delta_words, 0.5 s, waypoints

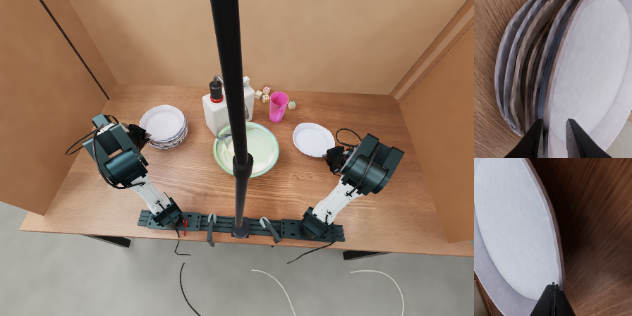R 404 845 491, -28 73 63, 25 68 -68, 2. L -380 785 548, 32 72 62, 36 -69 62, 18. Camera 878, 1 87 49, 100 -1 0

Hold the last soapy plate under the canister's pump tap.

R left 15 up 59 near 7 cw 1 tipleft 2 close 2 L right 8 up 42 near 34 tipnear 5 ccw 7 tipleft 3 open 46
